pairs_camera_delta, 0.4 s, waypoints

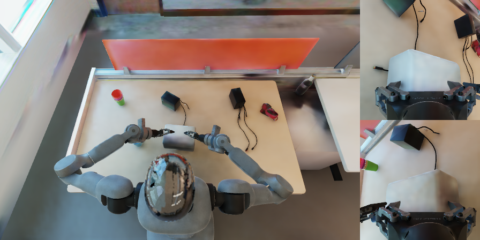R 65 103 1313, -55 -6 84, 76 38 52, 102. L -72 90 1326, 66 6 75, 73 -24 -63, 102. Camera 1366, -2 -46 -89

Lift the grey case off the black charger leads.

R: position x=-32 y=+88 z=-62 rotation rx=-0.5 ry=-3.6 rz=-1.1 | L: position x=+15 y=+93 z=-67 rotation rx=-1.2 ry=+4.3 rz=+1.6 grip=-1
